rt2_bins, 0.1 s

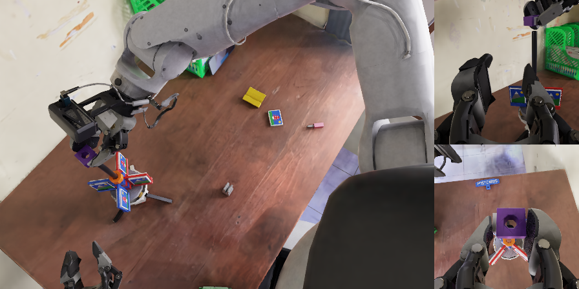R 515 -99 391, 33 80 -50, 93 -38 1, 37. L 458 59 350, 61 -74 28, -75 -65 -9, 31. Camera 229 -14 903, 12 -34 -93, -94 -34 0

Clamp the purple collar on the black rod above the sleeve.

0 128 128 128 128 128 128 255 128 128 128 128 128 128 188
